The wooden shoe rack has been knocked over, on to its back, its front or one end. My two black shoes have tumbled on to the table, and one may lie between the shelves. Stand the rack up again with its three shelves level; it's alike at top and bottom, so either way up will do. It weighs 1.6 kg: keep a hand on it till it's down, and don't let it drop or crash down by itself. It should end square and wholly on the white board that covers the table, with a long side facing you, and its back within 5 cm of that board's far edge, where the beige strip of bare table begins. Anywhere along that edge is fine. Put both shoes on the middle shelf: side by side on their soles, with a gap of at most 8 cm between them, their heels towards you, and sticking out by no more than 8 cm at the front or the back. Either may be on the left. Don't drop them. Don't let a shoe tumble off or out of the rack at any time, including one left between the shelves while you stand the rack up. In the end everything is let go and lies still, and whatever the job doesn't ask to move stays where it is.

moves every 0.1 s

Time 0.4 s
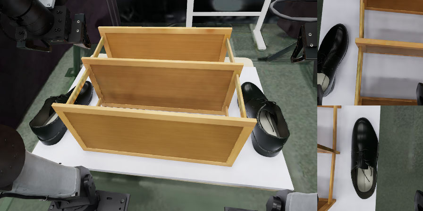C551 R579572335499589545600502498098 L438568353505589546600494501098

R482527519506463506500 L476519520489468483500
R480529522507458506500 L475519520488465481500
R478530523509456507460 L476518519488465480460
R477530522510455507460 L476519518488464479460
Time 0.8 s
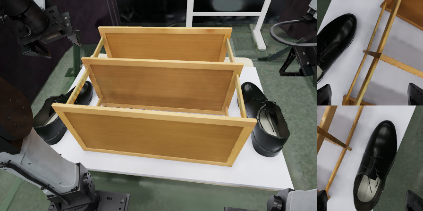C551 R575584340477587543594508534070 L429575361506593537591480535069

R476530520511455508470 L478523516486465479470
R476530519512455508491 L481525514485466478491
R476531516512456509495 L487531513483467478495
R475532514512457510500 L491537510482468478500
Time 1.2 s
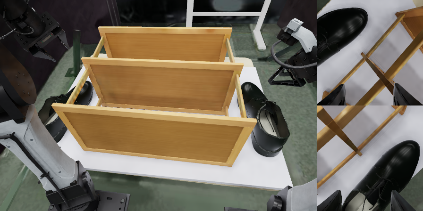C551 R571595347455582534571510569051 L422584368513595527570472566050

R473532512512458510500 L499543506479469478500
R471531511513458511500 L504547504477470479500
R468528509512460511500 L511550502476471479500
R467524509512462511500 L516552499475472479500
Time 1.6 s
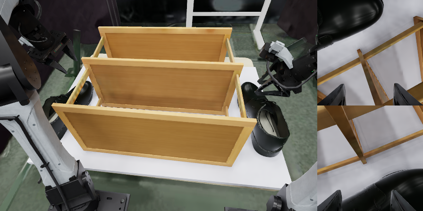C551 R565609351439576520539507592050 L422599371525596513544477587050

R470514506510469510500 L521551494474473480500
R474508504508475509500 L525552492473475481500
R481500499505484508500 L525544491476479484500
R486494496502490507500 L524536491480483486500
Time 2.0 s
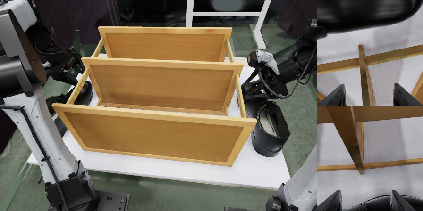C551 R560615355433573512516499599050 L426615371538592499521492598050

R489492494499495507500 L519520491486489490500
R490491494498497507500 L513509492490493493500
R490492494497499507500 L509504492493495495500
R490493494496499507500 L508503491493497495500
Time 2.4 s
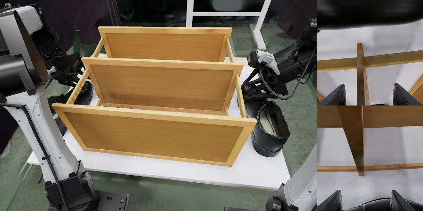C551 R560614354432572511513497599050 L428617371542591498514495599050

R492494494496499506500 L507503490493498496500
R493496495496500504500 L507503490493498496500
R495498496497500502500 L507503490493499496500
R497499497 L506503491494499497500
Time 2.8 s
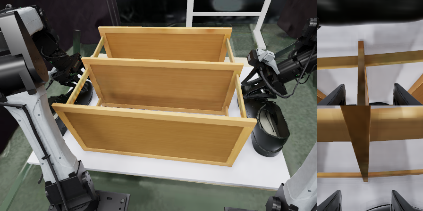C551 R558613353428569509513500599050 L429618370544590496512498599050

L504502493496500498500
L502500495
L501499498
hold
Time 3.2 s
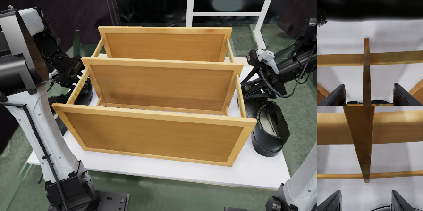C551 R557613353428569508512501599050 L430618369546589493512501599050

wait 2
R497500501500500502500 L504501500500500498500
R492500501501500504500 L508502499500500496500
R485500502501500508500 L514504498500500492500
R480500503501500510500 L518505498500500491500
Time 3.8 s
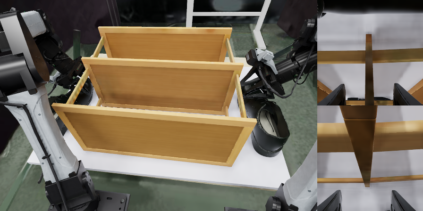C551 R555613353425566508512501599050 L433619367550586492512503599050

R484501503501500509500 L514503500501500492500
R486501504502501508500 L513502503502500493500
R488502504502501508500 L511502504502500494500
R487503504501501507500 L510503503502500494500
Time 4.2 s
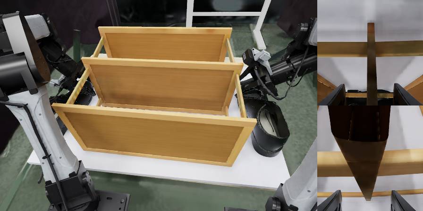C551 R551612353421560509512502599050 L437620366556582491511503599050

R488502504502500507500 L510504503502501494500
R491503504501500505500 L507504504502501495500
R492504503501500505500 L507504504502501496500
R491504503501501506500 L507504503502501495500
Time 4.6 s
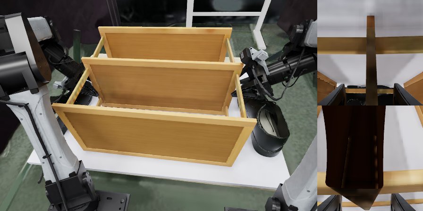C551 R548612354418556510512501599050 L439621366560580491511503599050

R490505503501501506500 L508504502502501495500
R493504502501500505460 L508504502502501495460
R496503503501500503460 L507503501502501496460
R498503502501500502469 L506502500501501497468
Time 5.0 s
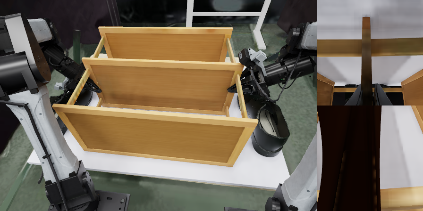C551 R546612354416553510513501599011 L440621367562578492510502600011

R499504502500500501489 L507501499501502498488
R499504501500500501491 L507501500501503498490
R499504501500500501491 L507501500501503498490
R499504501500500501491 L507501500501503498490
R499504501 L507501500501503498490
R499504501 L507501500501503498490
R499504501 L507501500501503498490
R499504501 L507501500501503498490
R499504501 L507501500501503498490
R499504501 L507501501501503498490
R499504501 L507501500501503498490
R499504501 L507501500501503498490
R499494502504500501491 L507491502505503498490
R499484503507500500491 L507481504508503497490
R499468505513499499491 L507465507513503497490
R499452506518499499491 L508448511519503496490
R499436509525499498491 L508432516526502495490
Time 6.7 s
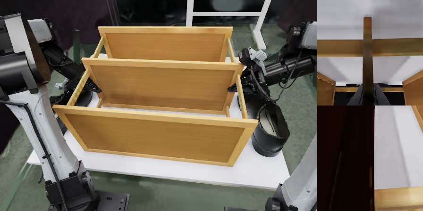C551 R546610354416554511513499599010 L440621367562578493511500599010

R499422513531499497491 L508417521532501495491
R498429511528500499491 L507422519528500495491
R497429511529499499491 L507420519529500496491
R497432512529499500491 L507422519529500496491
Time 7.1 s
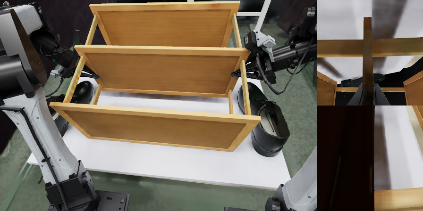C551 R547598358418554521512481597010 L441608372564576507512481598010

R497429515531499499491 L507419522532500495491
R497436512528499499491 L507427518529500496491
R497430513531499499491 L508420521532501495491
R497441510527499500491 L507430516527501496491
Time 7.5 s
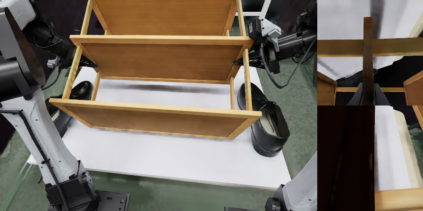C551 R547590360419552527511470595010 L441600375565574516511470595010

R497436513531499499491 L508425519531501496491
R498431515535499498491 L509419522535501495491
R498435513532498498491 L509424519533501495491
R497440510529498499491 L508429516530501495491
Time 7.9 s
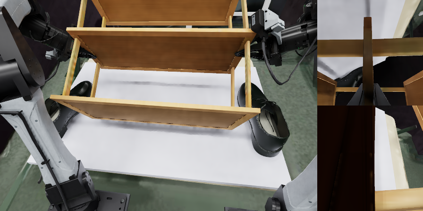C551 R547583363420550533511458590010 L441593380566571525511459590010

R498436512532498499491 L508425517533501495491
R498432513535498498491 L509418520536501495491
R498434512534498498491 L509421518535501495491
R497437510531498499491 L508424515532501496491
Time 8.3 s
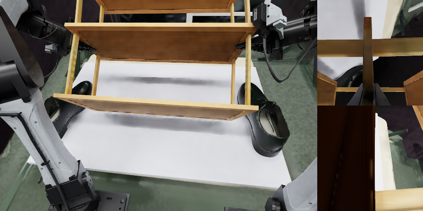C551 R548580365421548538511450586010 L442590383567567531510450586010

R498434511534498498491 L509420517535501495491
R498438509530498499491 L508425514532501496491
R498441507528498499491 L509429511529501496491
R498436509532498498491 L509423514533502495491
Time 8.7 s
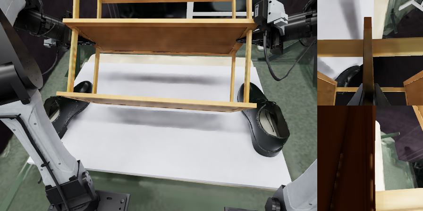C551 R548576368421544542510441580010 L442585386567563538509442581010

R498438507530498498491 L509427511531502495491
R498440505529498498491 L509429510529502495491
R499437507533498498491 L510425512534502495491
R498440505531498498491 L510429510531502495491
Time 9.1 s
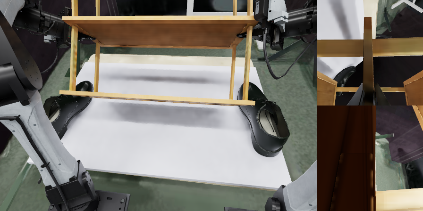C551 R548574370421542546509435575010 L442582388568559543508435576010

R499437509536498497491 L510423515537502495491
R498440506532498498491 L509426511533502496491
R498442504529498499491 L508429508530502496491
R498441506532498498491 L508426511533502496491
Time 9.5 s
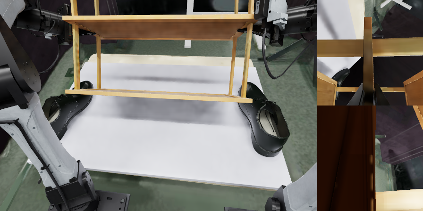C551 R548572373422538550508427568010 L443580391569553549507428569010

R498440508537498497491 L510424515538502495491
R498440506534498498491 L510425512535503495491
R497438503530497498491 L508424509531502496491
R497437499526497499491 L506424505527502497491
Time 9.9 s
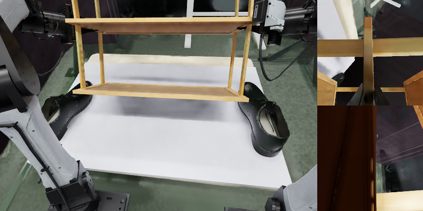C551 R549571375423534554506420560010 L443579395569547555506421560010

R496440496524497500491 L507427501525503497491
R495441495523497500491 L507429499524503497491
R496441499528497499491 L508427503530503496491
R497444502533497498491 L508429508534503496491
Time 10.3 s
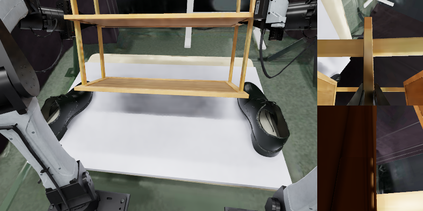C551 R549568376424531556506417555010 L444575396570543558505417556010

R497455506535496498491 L509439511536503496491
R498468509533496498491 L508452514534503496491
R498478511531497497491 L507463516532503496491
R498480511530497497491 L507465516531503497491
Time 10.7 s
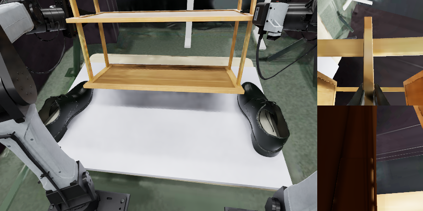C551 R550565379424520562503406535010 L444571399570527566502407536010

R498482511530496497491 L507465515532503497491
R499484512531496497491 L507466515532502497491
R499493513530496498491 L507474514532502498491
R499501512529496498491 L507482514530502498491
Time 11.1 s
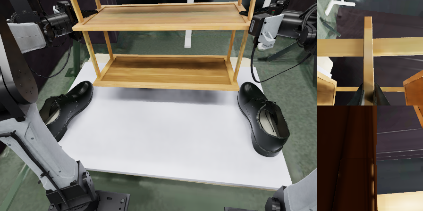C551 R551569383424509565501401514010 L445572404571510570499401515010

R498497508523496498491 L507482511524502499491
R498495505521497498491 L506481507522502499491
R497490502520497498491 L506477504522502500491
R497491501520497497491 L505477503522502500491
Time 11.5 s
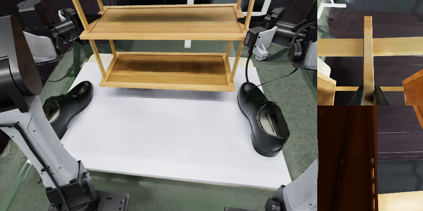C551 R551574385424502565500400504010 L446576407571502570498400505010

R497493501518497497491 L505481502520502500491
R496492500516497498491 L505481501517502500491
R496491499515497498491 L505480499516501501491
R496490498515497498491 L505479499516501501491
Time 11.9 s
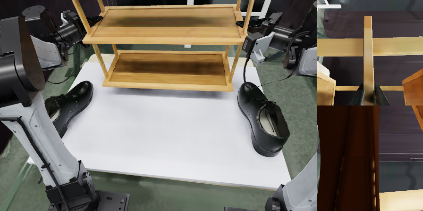C551 R552576386424499565500400499010 L446578408571498570497400500010

R497491498514498498491 L505480499516501501491
R497493498514498497491 L505483499516501500491
R497495498514498497491 L505485499515501500491
R497493498513498498491 L505483499514501501491
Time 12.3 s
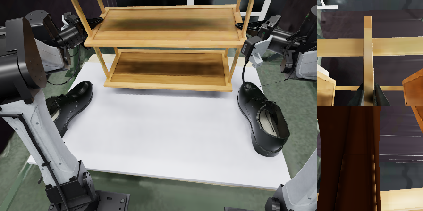C551 R552578387423497564500400495010 L446580409571495570496400496010

R497490498512499498490 L506479498514501501491
R497487497511499498490 L505476497513501501491
R497486497511499498490 L505476497513501501491
R497486497510499498490 L505477497512501501491
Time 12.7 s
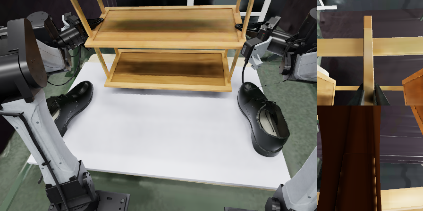C551 R552579387423496563500400493010 L446580409571494570496400495010

R497487497510499498490 L505477497512501501491
R497488498509499498490 L505479497511501501491
R497490498508499498490 L505481498510501501491
R497492498507499498490 L505484498509500502491
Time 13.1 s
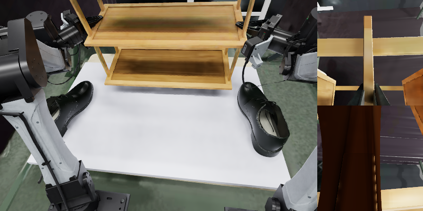C551 R552577386423494563499401489010 L446578409571491569496400491010

R497494499506500498490 L505486498508500502491
R497495499505500498490 L505488499507500502491
R498497499504500498490 L504490499506500502491
R498498499503500499490 L504492499505500502491
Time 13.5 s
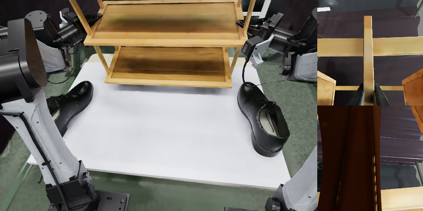C551 R552576386423492563499401487010 L446576408571489569496401488010

R498499500 L504494500504500502491
R498500500 L504495500504500502491
R497500500 L503496500503500502491
R497500500 L503496500503500502491
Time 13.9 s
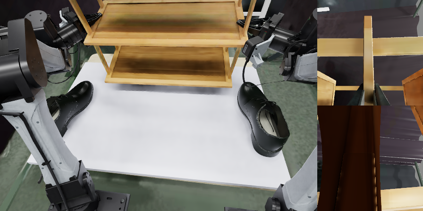C551 R552575386423492563499401486010 L446576408571488569496401487010

R498506500500500499490 L502501500502500502491
R499511500499500500490 L501506500500500501491
R498520500497500501490 L500515500498500501491
R498527500495500502490 L499522500496500501491
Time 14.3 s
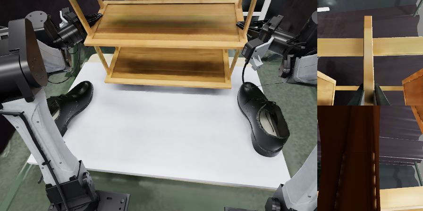C551 R552577386423491563499401486010 L446576408572488569497401487010

R498532501492500502491 L499529500494500501491
R498534501490500502491 L498532500491500501491
R497534501489500502491 L497533500490499500491
R497535501488500502491 L497534500490499501491
